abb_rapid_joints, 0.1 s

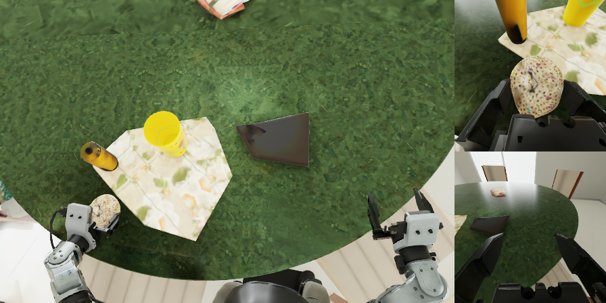R joints -27 -8 -32 -50 -24 72 67, 308 -204 160, 93 27 -26, 27 -96 -2, 82. L joints 26 61 43 18 -42 24 -49, 174 439 39, 74 -3 -67, -3 -100 2, 71. Camera 145 24 866, 27 16 -95, 19 -97 -11
T_ROB_R: MoveAbsJ [-27.0,-7.5,-31.8,-49.7,-24.2,72.0,66.9], vmax, fine, tool0;
T_ROB_R: g_MoveTo 81.8;
T_ROB_L: MoveAbsJ [26.0,61.2,43.0,18.0,-42.4,23.7,-48.6], vmax, fine, tool0;
T_ROB_L: g_MoveTo 71.5;

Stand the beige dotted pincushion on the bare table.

T_ROB_L: MoveAbsJ [26.2,61.4,43.3,22.2,-41.2,21.2,-50.8], vmax, fine, tool0;
T_ROB_L: g_MoveTo 47.9;
